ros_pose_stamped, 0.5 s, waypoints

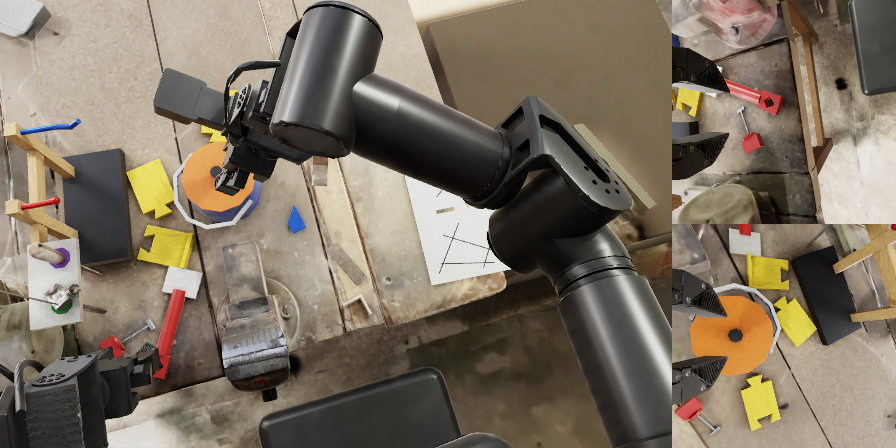R 517 93 131, 22 36 -91, 87 -49 1, 42. L 293 284 114, 31 3 -95, 14 99 8, 43. Camera 206 16 890, 24 -6 -97, -26 -97 0
right_pose: {position: {x: 0.5172, y: 0.0930, z: 0.1311}, orientation: {x: -0.843, y: -0.493, z: -0.189, w: 0.103}}
right_gripper: {position: 0.0417}
left_pose: {position: {x: 0.2934, y: 0.2840, z: 0.1140}, orientation: {x: 0.076, y: 0.984, z: 0.026, w: 0.156}}
left_gripper: {position: 0.0429}

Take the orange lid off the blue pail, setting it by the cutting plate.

right_pose: {position: {x: 0.5179, y: 0.1031, z: 0.1371}, orientation: {x: -0.844, y: -0.490, z: -0.191, w: 0.107}}
right_gripper: {position: 0.0403}
left_pose: {position: {x: 0.2836, y: 0.2783, z: 0.0740}, orientation: {x: 0.181, y: 0.981, z: 0.004, w: 0.063}}
left_gripper: {position: 0.0417}
